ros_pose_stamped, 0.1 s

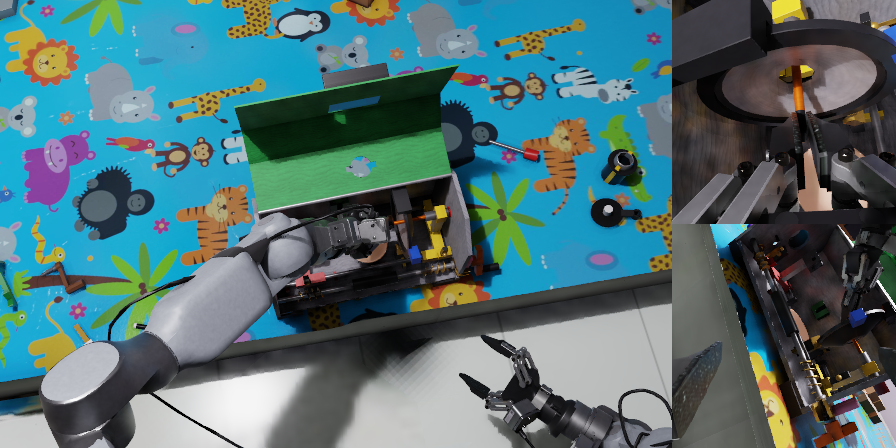R 306 -189 321, 72 68 -10, 44 -34 83, 100. L 556 -90 356, 30 -64 -71, -93 -4 -35, 6. Camera 105 84 1605, 35 -6 -93, -17 -99 0
right_pose: {position: {x: 0.3058, y: -0.1887, z: 0.3208}, orientation: {x: 0.479, y: 0.567, z: 0.665, w: 0.077}}
right_gripper: {position: 0.0997}
left_pose: {position: {x: 0.5565, y: -0.0899, z: 0.3558}, orientation: {x: 0.623, y: -0.684, z: 0.362, w: 0.114}}
left_gripper: {position: 0.0063}

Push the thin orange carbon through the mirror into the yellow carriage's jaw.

right_pose: {position: {x: 0.3057, y: -0.1887, z: 0.3208}, orientation: {x: 0.479, y: 0.567, z: 0.665, w: 0.076}}
right_gripper: {position: 0.0996}
left_pose: {position: {x: 0.5565, y: -0.0899, z: 0.3558}, orientation: {x: 0.623, y: -0.683, z: 0.363, w: 0.115}}
left_gripper: {position: 0.0213}
